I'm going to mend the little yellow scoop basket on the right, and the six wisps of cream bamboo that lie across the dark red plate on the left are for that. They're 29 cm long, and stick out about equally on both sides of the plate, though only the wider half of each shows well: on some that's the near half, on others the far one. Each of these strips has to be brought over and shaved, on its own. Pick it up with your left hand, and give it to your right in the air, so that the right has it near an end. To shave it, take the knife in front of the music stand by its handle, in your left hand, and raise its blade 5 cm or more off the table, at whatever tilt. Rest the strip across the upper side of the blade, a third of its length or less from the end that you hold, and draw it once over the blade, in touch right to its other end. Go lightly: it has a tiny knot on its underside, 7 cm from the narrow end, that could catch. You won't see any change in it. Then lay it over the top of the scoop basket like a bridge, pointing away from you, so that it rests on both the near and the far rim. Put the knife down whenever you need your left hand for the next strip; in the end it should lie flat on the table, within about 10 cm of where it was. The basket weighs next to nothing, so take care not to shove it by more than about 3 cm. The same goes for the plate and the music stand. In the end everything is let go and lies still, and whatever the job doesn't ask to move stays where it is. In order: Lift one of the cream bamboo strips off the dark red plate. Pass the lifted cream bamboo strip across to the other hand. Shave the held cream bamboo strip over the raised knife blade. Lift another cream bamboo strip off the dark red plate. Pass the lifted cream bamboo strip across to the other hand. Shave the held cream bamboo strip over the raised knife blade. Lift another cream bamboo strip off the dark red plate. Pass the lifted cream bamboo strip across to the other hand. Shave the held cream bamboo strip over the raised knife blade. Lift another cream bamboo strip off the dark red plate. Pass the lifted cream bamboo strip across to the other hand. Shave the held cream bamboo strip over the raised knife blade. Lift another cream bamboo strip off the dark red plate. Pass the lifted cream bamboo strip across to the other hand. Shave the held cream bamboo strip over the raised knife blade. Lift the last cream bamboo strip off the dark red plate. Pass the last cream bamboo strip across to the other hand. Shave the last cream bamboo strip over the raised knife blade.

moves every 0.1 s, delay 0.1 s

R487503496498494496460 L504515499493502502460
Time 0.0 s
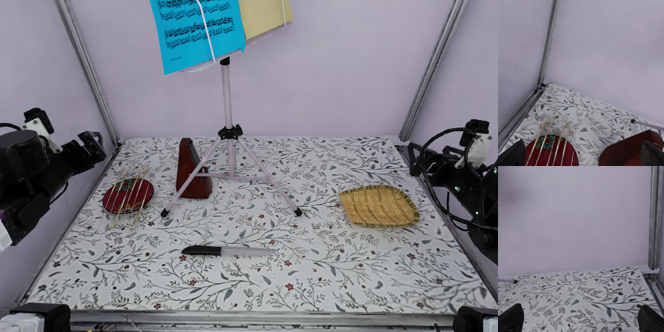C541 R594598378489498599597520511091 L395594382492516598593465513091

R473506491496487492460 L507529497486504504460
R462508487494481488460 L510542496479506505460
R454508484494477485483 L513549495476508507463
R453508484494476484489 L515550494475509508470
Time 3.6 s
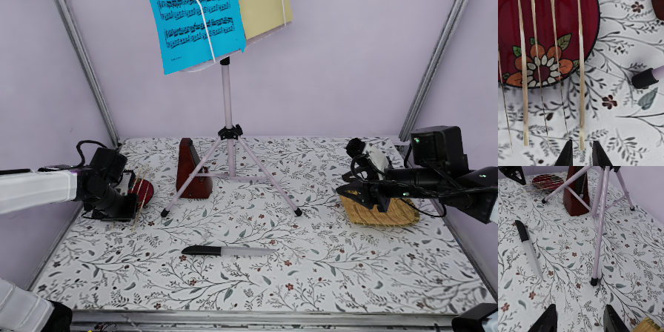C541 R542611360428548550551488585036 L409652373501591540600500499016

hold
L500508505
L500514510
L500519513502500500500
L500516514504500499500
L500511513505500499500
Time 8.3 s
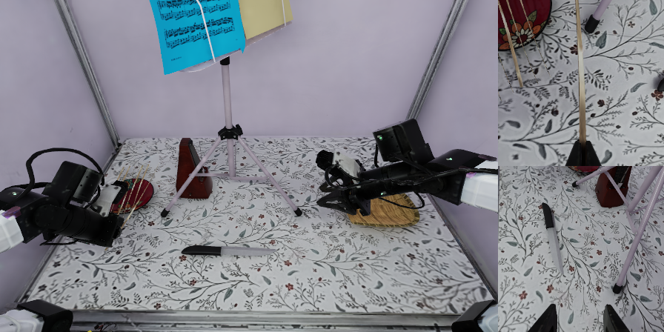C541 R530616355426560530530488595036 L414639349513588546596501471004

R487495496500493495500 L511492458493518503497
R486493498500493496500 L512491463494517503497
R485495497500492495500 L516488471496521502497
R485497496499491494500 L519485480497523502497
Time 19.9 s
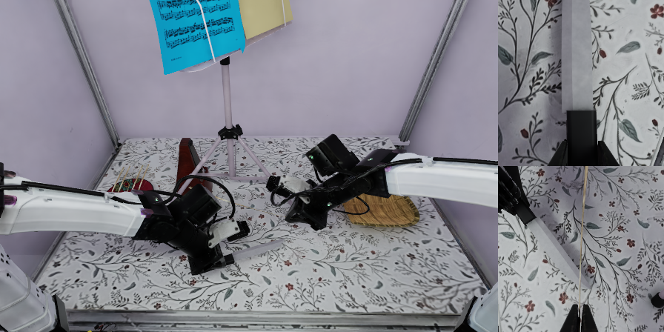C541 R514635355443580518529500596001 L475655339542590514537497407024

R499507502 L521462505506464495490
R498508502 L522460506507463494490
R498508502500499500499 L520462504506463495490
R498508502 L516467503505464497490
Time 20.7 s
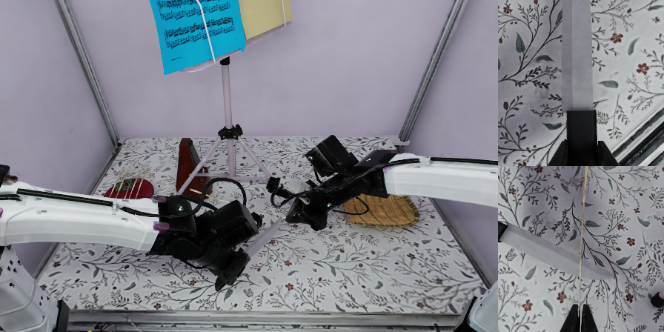C541 R514636355443581517529499596001 L485645332531589533575498434024

R498505501501499500499 L504472512507490497490
R499507500 L503477511506492498490
R499507500 L502482511506493498490
R499508500 L502483511506494498490
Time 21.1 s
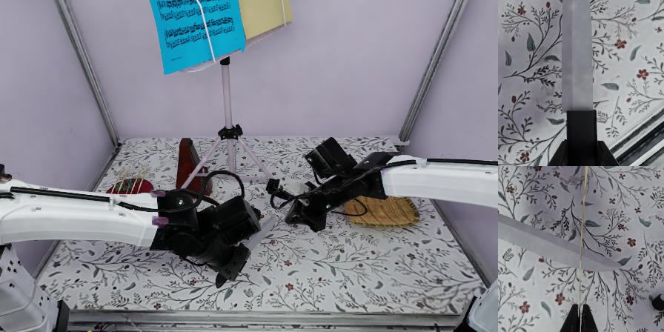C541 R514638356443580517528499596001 L485642333528590534579499438024

R499508500 L504483512507494497490
R499507501 L505483512507495497490
R499504500 L506483512507495497490
L505485511507496497490
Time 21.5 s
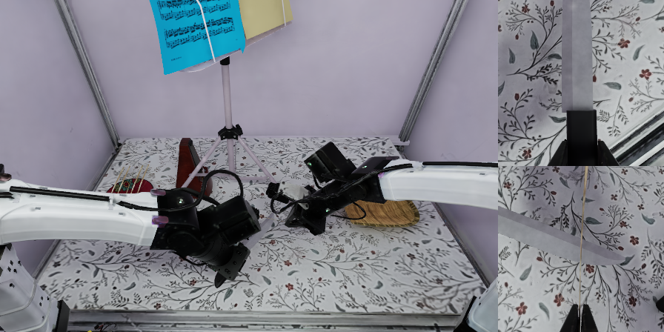C541 R514641356443580517528499596001 L484641333527589535580499440024

L503490508505497498490
L500496505503498499490
L500498502
L500498501
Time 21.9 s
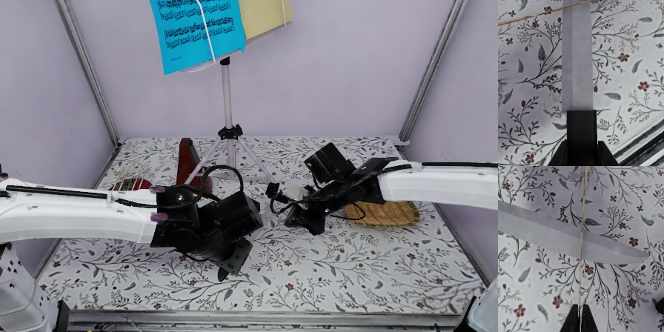C541 R514641356443580518528498596001 L485638335528587540582501442024

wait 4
R500503499
R501506499
R501506499
R501505499
R501505499
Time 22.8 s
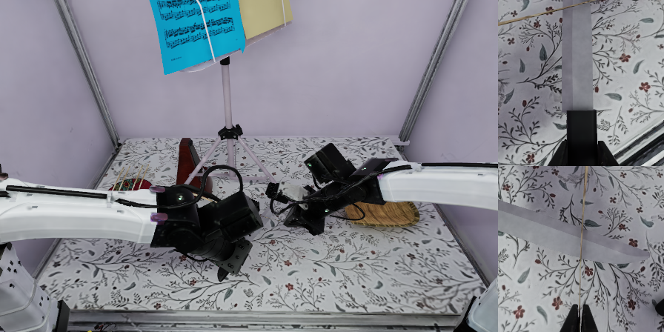C541 R514641356442579518528498596001 L485638335528587541582501443024

R502504499
R502504500
R502504500
R502504499
R501504499
R501504499
R502503500 L501498501
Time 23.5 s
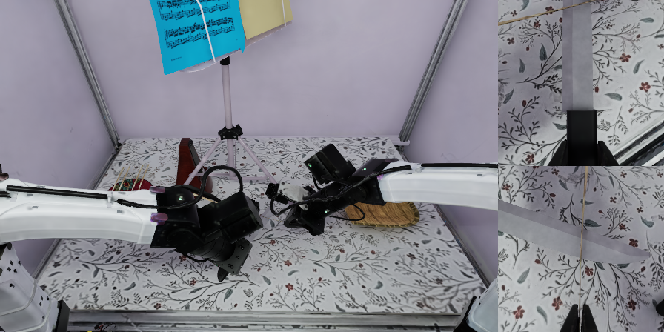C541 R514641356442579518528498596001 L485638335528587541582501443024

R502503500 L501498501
R502503500 L501498500
R501503500 L501498500
R501502500 L501498501
R502502500 L501498501
R501502500 L501498501
R501502500 L501498501
R501502499 L501498501
L501498500
L501498500
L501498500
L501498501
R503502498 L501498501
R506502497 L501498500
R511503495 L501498500
R516503492 L501498500
R523502489 L501498501
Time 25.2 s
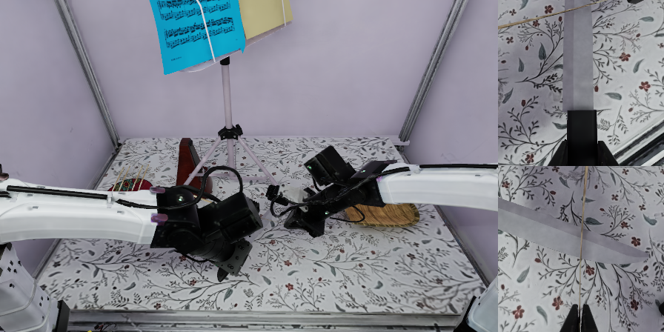C541 R514643355442580518527499596001 L485638335528587540582500442024

R529500488 L501498502
R535500487 L500498503
R537500485 L499499503
R539501483 L498500503
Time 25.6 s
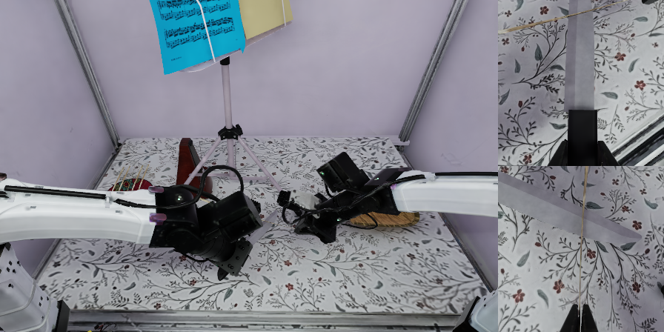C541 R521645353443580519529498596001 L486638335529587539581499441024

R539501481 L498500502
R539502480499498500499 L498501501
R538502478499498499499 L499502500
R537503478499497499499 L499503500
